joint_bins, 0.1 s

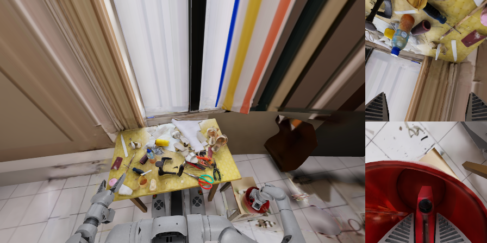R joints -150 -61 55 -97 -57 58 46, 217 -617 -129, 14 -12 -98, 64 77 0, 30. L joints 123 24 -116 -163 -6 -63 -71, 272 334 322, 92 1 -38, -13 95 -27, 119. Camera -77 -61 1121, 69 -3 -72, -6 -100 -3

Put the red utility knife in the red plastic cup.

130 128 123 130 124 126 124 30 128 128 128 128 128 128 128 252
